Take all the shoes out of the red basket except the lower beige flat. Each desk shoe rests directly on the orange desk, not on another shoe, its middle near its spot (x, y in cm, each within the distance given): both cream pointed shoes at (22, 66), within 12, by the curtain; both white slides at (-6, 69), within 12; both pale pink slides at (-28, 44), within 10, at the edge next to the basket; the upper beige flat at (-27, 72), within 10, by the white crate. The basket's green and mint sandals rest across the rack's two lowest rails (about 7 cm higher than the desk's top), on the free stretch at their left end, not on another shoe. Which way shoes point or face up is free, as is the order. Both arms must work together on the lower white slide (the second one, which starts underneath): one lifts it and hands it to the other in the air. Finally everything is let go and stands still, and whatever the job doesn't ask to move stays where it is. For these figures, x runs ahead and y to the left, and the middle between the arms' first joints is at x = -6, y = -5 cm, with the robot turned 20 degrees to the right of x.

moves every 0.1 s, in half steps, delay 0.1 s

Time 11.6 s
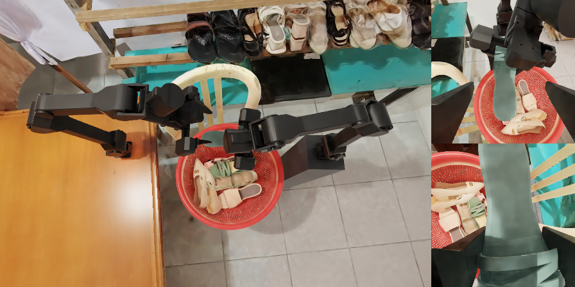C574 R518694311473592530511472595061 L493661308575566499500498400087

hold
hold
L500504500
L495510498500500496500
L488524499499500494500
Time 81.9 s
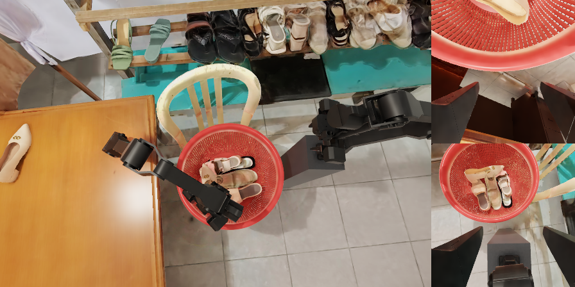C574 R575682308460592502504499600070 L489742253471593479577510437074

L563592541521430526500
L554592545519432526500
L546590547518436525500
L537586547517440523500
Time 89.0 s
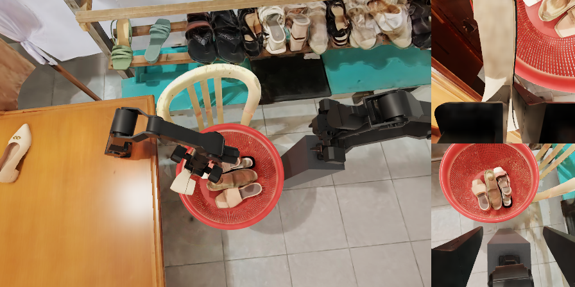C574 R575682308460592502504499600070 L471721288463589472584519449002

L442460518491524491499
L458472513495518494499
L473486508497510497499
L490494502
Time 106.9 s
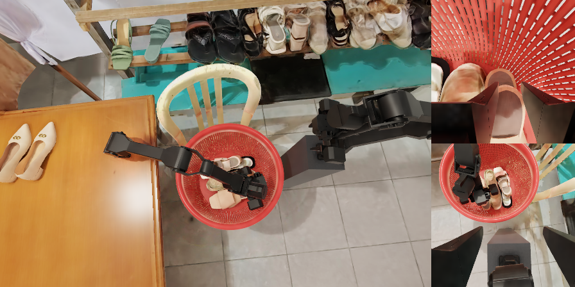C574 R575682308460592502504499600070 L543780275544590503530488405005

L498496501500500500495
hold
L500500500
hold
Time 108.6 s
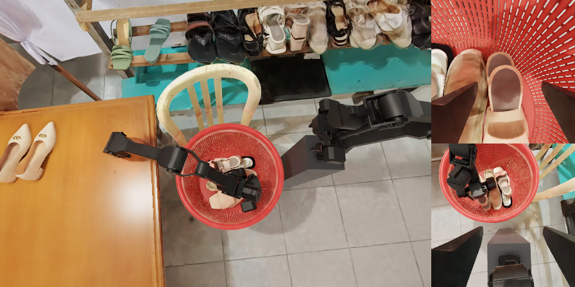C574 R575682308460592502504499600070 L535779272541591503528490404077

L491498500
L491498500
L492498497
L494496496501500502500
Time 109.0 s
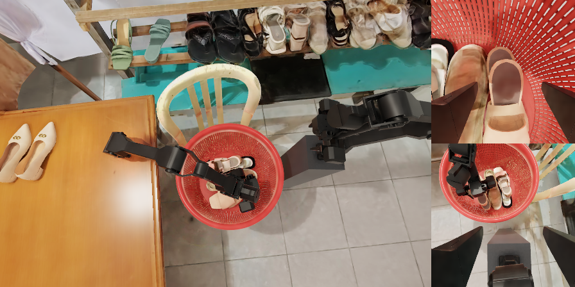C574 R575682308460592502504499600070 L533778272540592502528490405077

L493496499
L492496497
L492498497
L491500500501500502500
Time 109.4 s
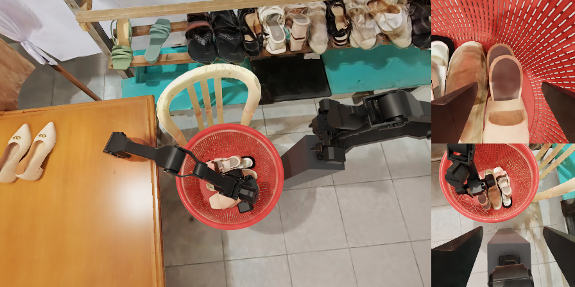C574 R575682308460592502504499600070 L531778271539592503528491404077

L495496498
L492496497
L492496497501500502500
L495498498
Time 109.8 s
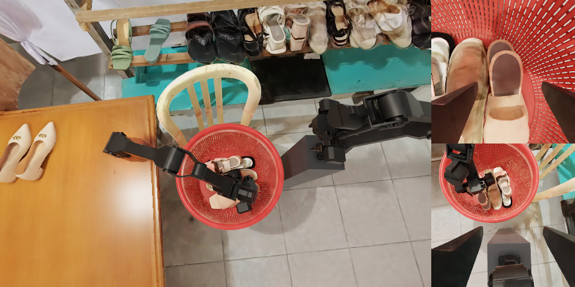C574 R575682308460592502504499600070 L530778271538592503528491404077

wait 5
L502496499
hold
hold
hold
hold
L503512501
L504524500
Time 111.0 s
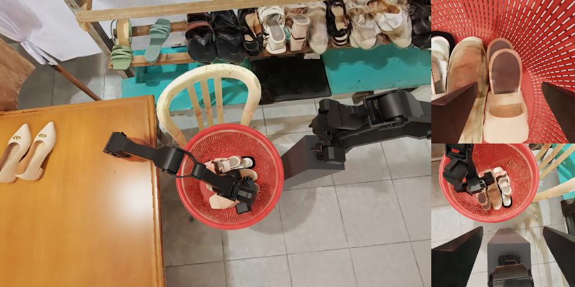C574 R575682308460592502504499600070 L530779270538592503528491404077

L506530499
L503530501501500497500
L503530503
L503530503
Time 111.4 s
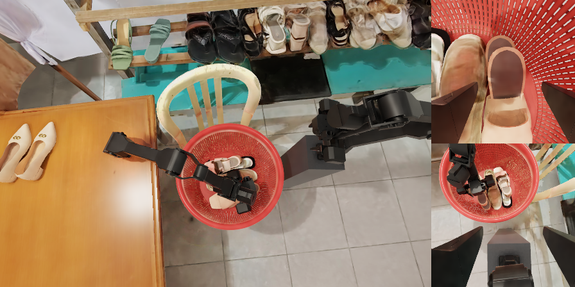C574 R575682308460592502504499600070 L530784271539592503528491404077

L505528502502498499500
L509526500
L512528501
L513528500
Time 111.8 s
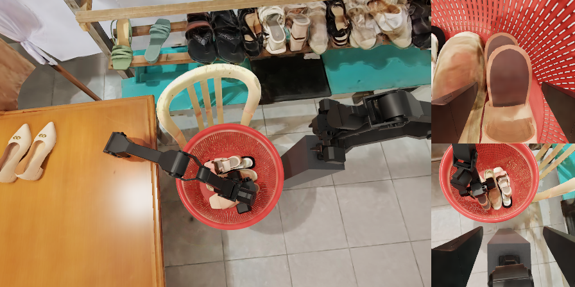C574 R575682308460592502504499600070 L532789271540592504529492405077

L513526500
L510524502
L504512500
L500504500
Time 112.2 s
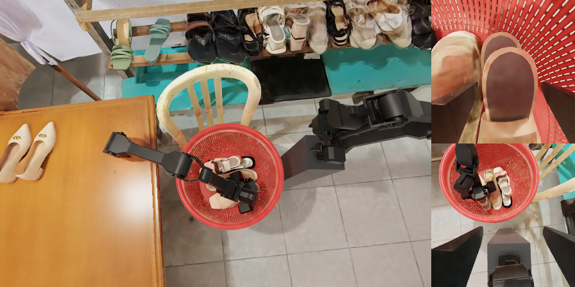C574 R575682308460592502504499600070 L534794271540592505529492405077

L501502502500500500460
L498502501498500501460
L500500500497500499460
L500500500500500500460
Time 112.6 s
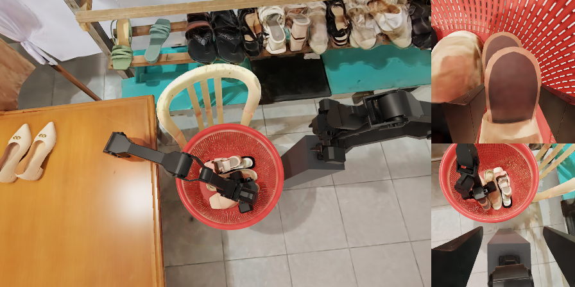C574 R575682308460592502504499600070 L534794272540592504529492405049

L500500500500500500460
L501500497500500500460
L497502499500500500460
L501488502
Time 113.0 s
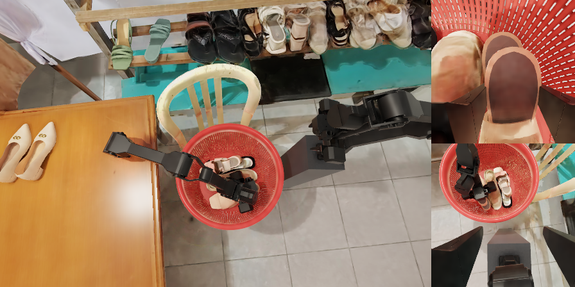C574 R575682308460592502504499600070 L534794272540592505529492405048

L501476502
L500468500
L504466498
L502468499
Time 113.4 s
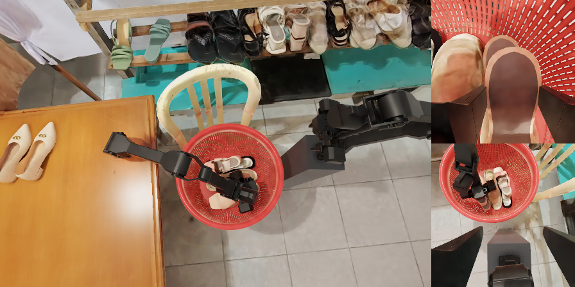C574 R575682308460592502504499600070 L534788271540592504529492405048

L500466500
L500466500
L502468499
L502480499
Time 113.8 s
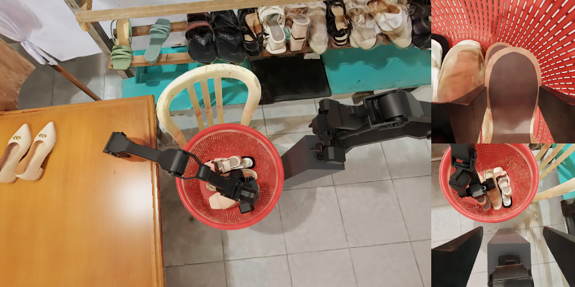C574 R575682308460592502504499600070 L534783271540592504529492405047

L500492500
hold
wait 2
L499488498501502502490
L496458495502506504490
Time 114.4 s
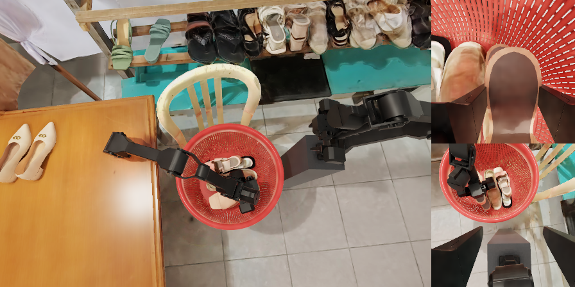C574 R575682308460592502504499600070 L533780271539592504529492404047

L489422490503514505490
L478388490503520507490
L462364489505524511490
L443350496506526513490
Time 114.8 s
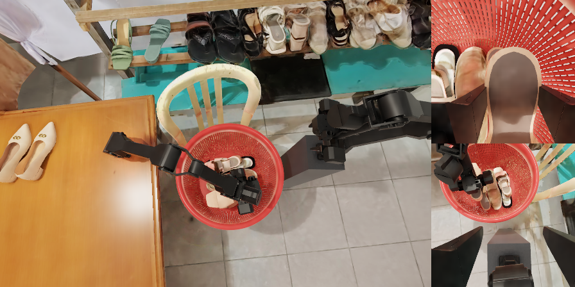C574 R575682308460592502504499600070 L528757269533594501516496401047

L426344501506528513490
L413348507506528513490
L404362512506528513490
L402380517503526512490
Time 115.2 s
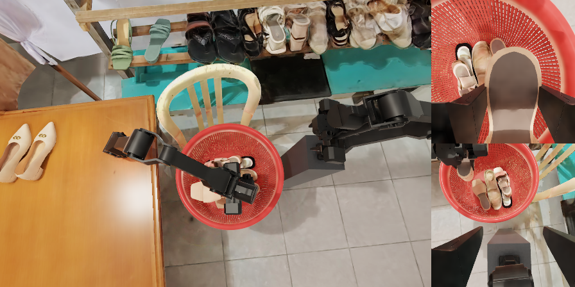C574 R575682308460592502504499600070 L514730270526597499499500400047

L411404517502522510490
L429430513502518508490
L454460510501510506490
L483482506
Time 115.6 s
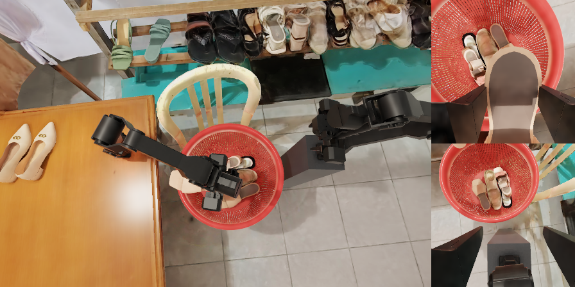C574 R575682308460592502504499600070 L500715272520598497486500401047

L496498502
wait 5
L496500491500504500490
L487500468500510500490
L476502438500520500490
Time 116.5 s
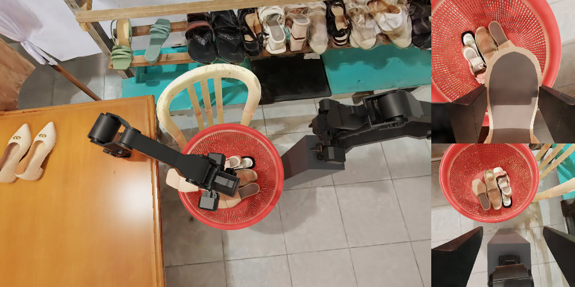C574 R575682308460592502504499600070 L499714270520598496483500401047

L459504407500530500490
L442504384499540498490
L420506365499548498490
L398508358500552500490
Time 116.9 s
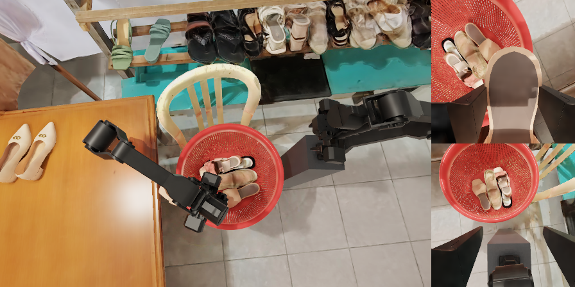C574 R575682308460592502504499600070 L485716245519598490454500411047

L375508355500556500490
L355506358499560498490
L336506371499562498490
L322508388499562498490
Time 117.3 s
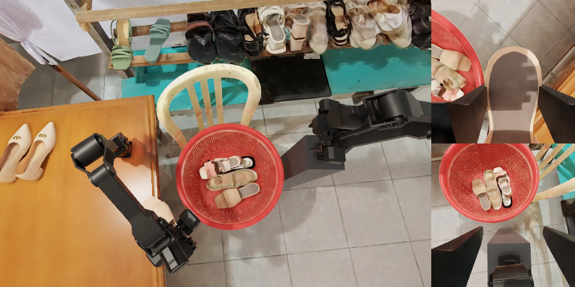C574 R575682308460592502504499600070 L454717218513598483422500438047

L313508406500560500490
L312508427500558500490
L317508448500556500490
L333506467500550500490
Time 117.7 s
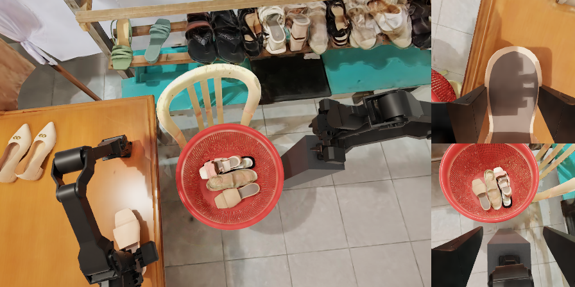C574 R575682308460592502504499600070 L417719205506598479404500473047

L353504482499542498490
L378504493498534501490
L410504500500526500490
L450502501500516500490
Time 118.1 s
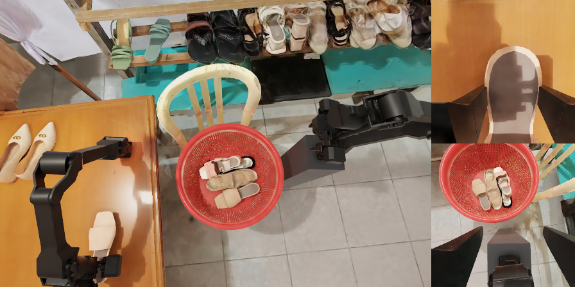C574 R575682308460592502504499600070 L396719204501598478400499494047

L480500500500506500490
hold
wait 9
L501512502
L501526502503500501490
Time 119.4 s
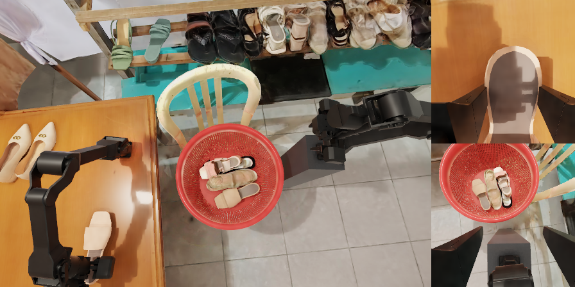C574 R575682308460592502504499600070 L393720204500597478400499497047

L501532502505502502490
L501530502505502502490
L501516502503500501526
L501504502503500501526
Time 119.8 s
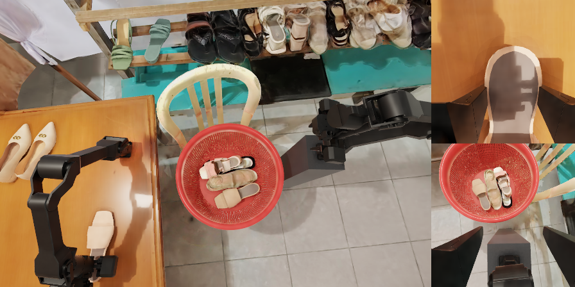C574 R575682308460592502504499600070 L394725204499598481400498497057

L500498500500500500525
L499500498500500500506
hold
hold
